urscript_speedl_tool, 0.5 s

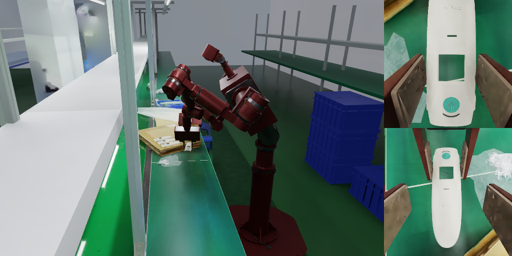R -17 632 1597, -7 74 -66, -100 0 10, 56. L -22 674 1539, 3 92 40, 100 0 -7, 37. Base. Head 6 60. Camera 762, 0 34 94, 100 0 0

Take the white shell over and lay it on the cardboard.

speedl(in_tool([0.000, 0.000, 0.000, 0.00, 0.00, 0.00]), a=5) # right
rq_move(60) # right
speedl(in_tool([0.022, -0.002, -0.039, -0.01, 0.00, 0.03]), a=5) # left
rq_move(255) # left
set_base([0.000, 0.000, 0.000])
set_head([0.00, 0.00])
